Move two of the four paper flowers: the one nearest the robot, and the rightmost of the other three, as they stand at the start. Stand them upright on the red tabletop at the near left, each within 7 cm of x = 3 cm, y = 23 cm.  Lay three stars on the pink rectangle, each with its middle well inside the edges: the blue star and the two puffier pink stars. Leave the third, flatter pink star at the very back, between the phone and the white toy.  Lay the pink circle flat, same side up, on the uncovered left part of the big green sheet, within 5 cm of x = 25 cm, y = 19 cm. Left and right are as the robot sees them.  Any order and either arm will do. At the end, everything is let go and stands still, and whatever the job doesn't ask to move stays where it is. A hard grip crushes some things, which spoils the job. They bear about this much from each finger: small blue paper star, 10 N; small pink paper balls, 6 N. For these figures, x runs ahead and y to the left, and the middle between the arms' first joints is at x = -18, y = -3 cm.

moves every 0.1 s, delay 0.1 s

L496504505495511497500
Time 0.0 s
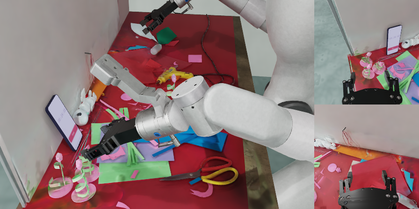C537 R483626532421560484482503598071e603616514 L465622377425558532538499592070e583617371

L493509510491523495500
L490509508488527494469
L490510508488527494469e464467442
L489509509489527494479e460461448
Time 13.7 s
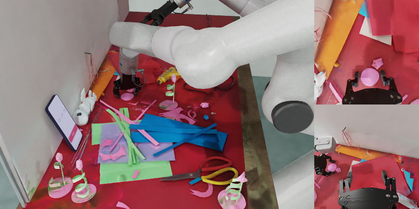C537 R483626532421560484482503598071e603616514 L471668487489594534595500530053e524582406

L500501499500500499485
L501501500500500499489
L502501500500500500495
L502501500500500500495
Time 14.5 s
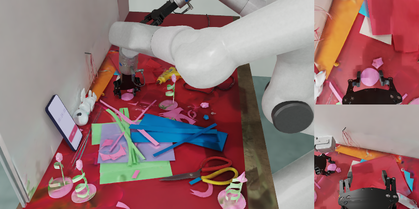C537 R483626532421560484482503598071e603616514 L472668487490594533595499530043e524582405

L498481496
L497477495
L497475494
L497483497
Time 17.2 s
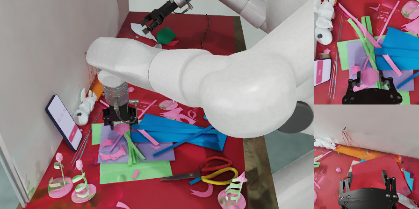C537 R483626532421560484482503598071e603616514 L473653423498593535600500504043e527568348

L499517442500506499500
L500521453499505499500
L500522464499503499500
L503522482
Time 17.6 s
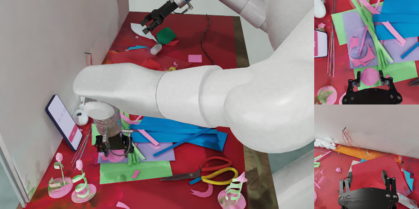C537 R483626532421560484482503598071e603616514 L472658403501593536600501496043e533567340

L503523490
L503519498
L503514499
L502508499499500500514
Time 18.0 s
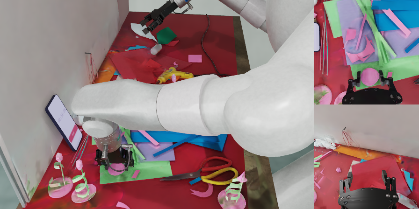C537 R483626532421560484482503598071e603616514 L472665400501593536600500496043e533569341

L503505499499500500508
L503503499
L503503499
L502503498
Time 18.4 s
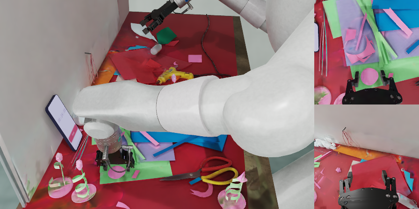C537 R483626532421560484482503598071e603616514 L472666400501593536600501496052e533570341

L502503498
L502502499
hold
hold
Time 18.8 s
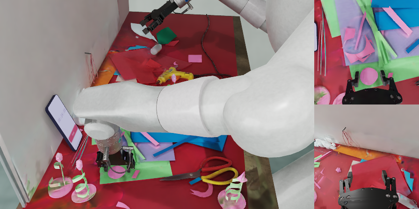C537 R483626532421560484482503598071e603616514 L472666399501594535600500496052e533570341

hold
L501492500
L501484501
L501471503
L502463506
L511460520504500501500
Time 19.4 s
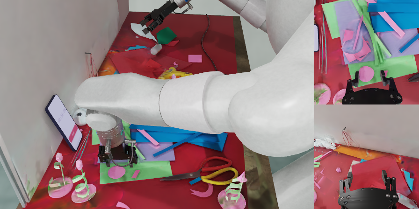C537 R483626532421560484482503598071e603616514 L474660400502594534600499496052e535567339

L521461534507499501500
L528469544509498501500
L530475548510498501500
L534480549510499500492
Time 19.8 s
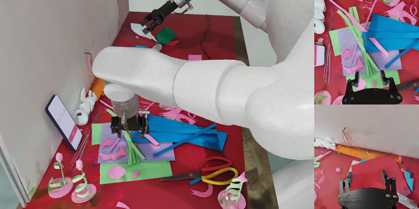C537 R483626532421560484482503598071e603616514 L483646414500590543600501498052e538565334

L534479549510499500492e508517499
L533480550510498499494e507521503
L533482553510498499500
L532486555510499500500
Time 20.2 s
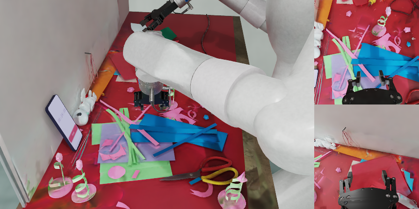C537 R483626532421560484482503598071e603616514 L495639434498584555600501502044e541571334

L530490557510499500500
L528495556510498499500
L525497556510498499500e502536525
L521499544508499499500e503532523
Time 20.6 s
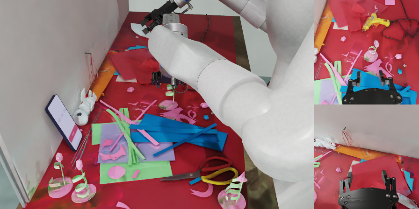C537 R483626532421560484482503598071e603616514 L506635456496576565600501505044e540580341

L517499535507499499500
L507499518503499500500
L503498507
L499498501
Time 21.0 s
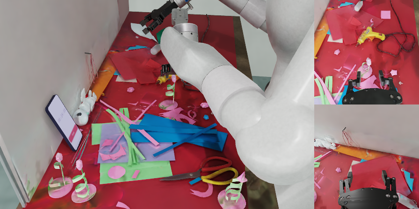C537 R483626532421560484482503598071e603616514 L511636467496571570600500506044e541588347

L499498501
L499498501
L499498501
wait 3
L500507508
L499515516
L501520518
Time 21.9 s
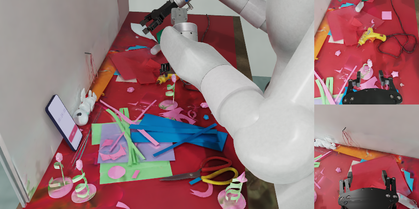C537 R483626532421560484482503598071e603616514 L511636470495571571600500507044e541589349

L501520517500499499500
L501516514
L502513511
L501512509
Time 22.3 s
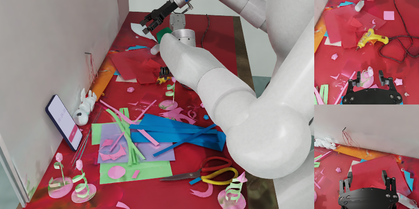C537 R483626532421560484482503598071e603616514 L510643476495570571600500507044e540593355

L501512509
L501508506499500500465
L501504502500500500465
L501502499500500500476
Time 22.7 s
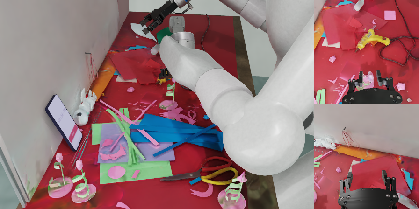C537 R483626532421560484482503598071e603616514 L510645479495570571600500507024e539595358

L501503499499500500493
L500503499
L500502499
hold
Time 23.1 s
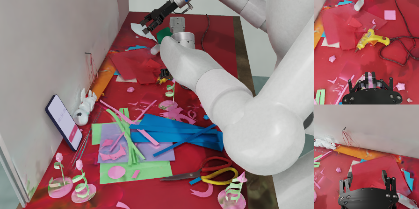C537 R483626532421560484482503598071e603616514 L511646479495571571600500508008e539595358

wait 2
L499490501
L499480502
L498469503
L499466503
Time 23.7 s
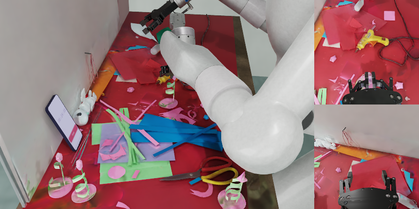C537 R483626532421560484482503598071e603616514 L511642479495572570600499508007e538594358

L498477502e499500501
L498490502e502502501
L501498501
L501499501
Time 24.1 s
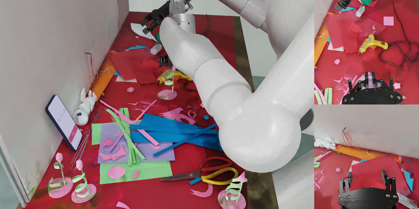C537 R483626532421560484482503598071e603616514 L510635479495571570600500508007e538593358

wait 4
L502499485
L502500469
L501502449
L503501440
